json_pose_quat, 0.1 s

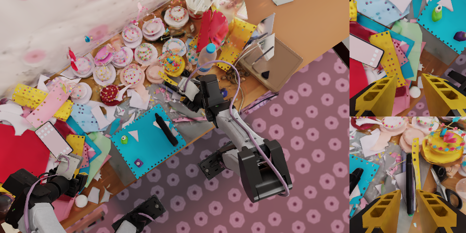R 299 -226 48, 59 25 -77, 38 -92 0, 29. L 279 276 120, 14 -21 -97, -81 -58 1, 47. Camera 182 -89 899, 8 -6 -99, -57 -82 0
{"right": {"position": [0.299, -0.226, 0.048], "rotation": [0.068, -0.923, -0.182, -0.333], "gripper": 0.029}, "left": {"position": [0.279, 0.276, 0.120], "rotation": [0.062, 0.883, -0.452, 0.112], "gripper": 0.047}}

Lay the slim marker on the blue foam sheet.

{"right": {"position": [0.296, -0.228, 0.026], "rotation": [0.070, -0.925, -0.181, -0.328]}, "left": {"rotation": [0.063, 0.883, -0.452, 0.112]}}
